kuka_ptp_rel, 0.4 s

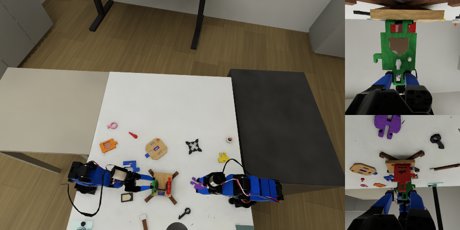R joints 14 -66 48 61 92, -1 -126 143, 2 74 -67, -100 4 1, 27. L joints -6 -1 76 -75 94, 5 54 108, -1 -100 -1, 100 -1 -2, 19. Camera -90 -19 824, 47 2 -88, 8 -100 2

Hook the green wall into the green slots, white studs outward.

R: GRIP(27.3)
L: PTP_REL {A1 0.19, A2 5.83, A3 -1.15, A4 -4.76, A5 0.00}
L: GRIP(0.0)
